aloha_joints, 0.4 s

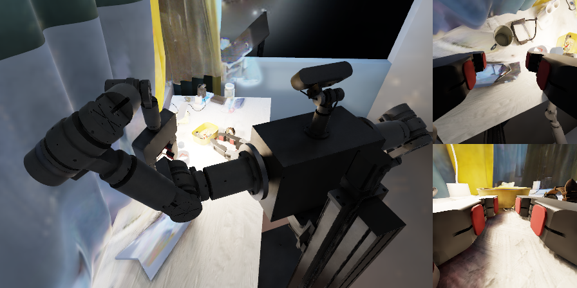R joints 113 -107 41 33 -137 -30 -31, 642 76 21, 87 49 -6, 49 -87 -1, 55. L joints 91 -58 -90 -111 37 -54 125, 324 421 221, 31 -2 -95, 60 -78 21, 106. Camera -431 449 981, 71 -25 -66, -33 -94 0
[1.587, -1.016, -1.574, -1.939, 0.647, -0.940, 2.184, 1.00, 1.979, -1.868, 0.722, 0.583, -2.385, -0.524, -0.538, 0.52]

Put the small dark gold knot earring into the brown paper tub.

[1.587, -1.016, -1.574, -1.939, 0.647, -0.940, 2.184, 1.00, 1.977, -1.865, 0.723, 0.589, -2.384, -0.520, -0.539, 0.49]
